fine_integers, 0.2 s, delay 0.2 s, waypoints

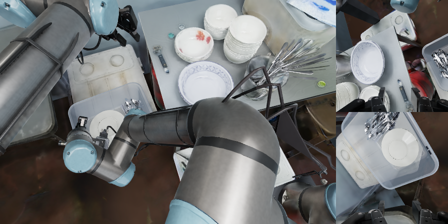R 493 231 -18, 57 22 -79, -76 50 -41, 50. L 613 -44 248, -18 -44 -88, 33 81 -48, 46. Camera 148 -4 756, 37 -13 -92, -32 -95 0
49271,23080,-1770,-13036,21251,-1583,5048,61264,-4354,24778,-5703,-28956,7412,4576

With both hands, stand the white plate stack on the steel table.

46806,28995,-17012,-11674,21415,-219,5042,61266,-4362,24782,-5607,-29009,7469,4526
